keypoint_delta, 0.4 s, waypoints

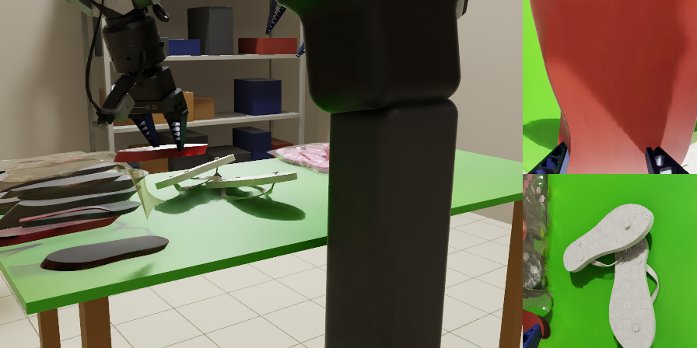R 53 4 1351, -56 83 -1, 70 48 54, 103. L -167 188 1002, 19 96 21, -86 6 50, 51. Camera 347, 0 23 97, 100 0 0

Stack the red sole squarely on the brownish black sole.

R500500500 L432517406544493501487499507
